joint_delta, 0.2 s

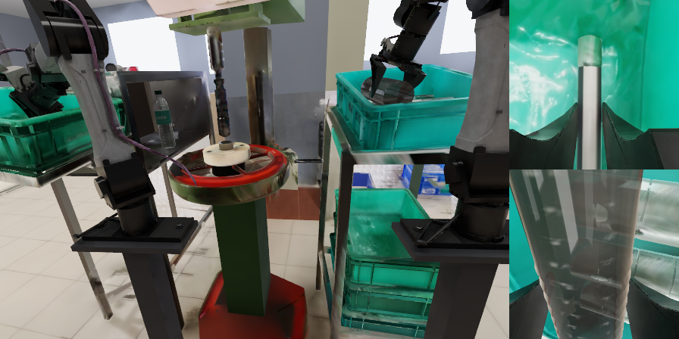R joints 0 93 96 -75 -17 5, 317 -255 213, 30 30 -91, 2 -95 -31, 67. L joints 54 102 81 -7 -21 -30, 266 763 199, 19 88 -43, 95 -5 30, 22. Camera -404 -5 277, 93 15 -34, 13 -99 -7

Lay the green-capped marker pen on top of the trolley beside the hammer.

R484480562481492491482 L500480535461509504484
